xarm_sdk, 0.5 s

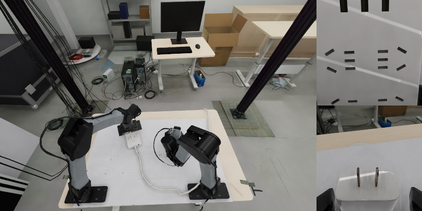R 333 -177 30, 92 -23 -31, -24 -97 2, 76. L 351 120 29, 20 5 -98, 30 -95 1, 98. Camera -104 -65 803, 66 0 -75, -2 -100 -1
right.set_servo_cartesian([333.0, -176.7, 29.8, 175.6, -72.1, -9.5])
right.set_gripper_position(654)
left.set_servo_cartesian([351.3, 120.5, 29.0, 179.4, -12.1, 17.6])
left.set_gripper_position(846)

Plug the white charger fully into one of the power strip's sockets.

right.set_servo_cartesian([337.8, -173.9, 28.6, 175.8, -71.9, -8.9])
right.set_gripper_position(141)
left.set_servo_cartesian([349.3, 120.9, 17.1, 179.7, -11.6, 18.1])
left.set_gripper_position(377)
